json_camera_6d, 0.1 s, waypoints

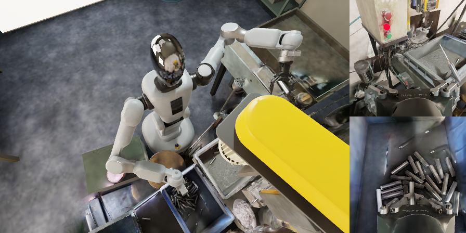R 84 544 1255, 27 62 74, -85 52 -13, 10. L 624 -129 1034, -2 97 25, -100 -3 4, 102. Camera 1212, 0 -36 -93
{"right": {"position": [0.084, 0.544, 1.255], "rotation": [0.459, 0.588, -0.665, -0.846, 0.518, -0.126], "gripper": 0.010}, "left": {"position": [0.624, -0.129, 1.034], "rotation": [-0.045, 0.248, -0.968, -0.999, -0.034, 0.038], "gripper": 0.102}}

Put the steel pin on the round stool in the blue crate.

{"right": {"position": [0.082, 0.543, 1.253], "rotation": [0.458, 0.589, -0.666, -0.847, 0.517, -0.125], "gripper": 0.035}, "left": {"position": [0.624, -0.129, 1.034], "rotation": [-0.045, 0.248, -0.968, -0.999, -0.034, 0.038], "gripper": 0.102}}
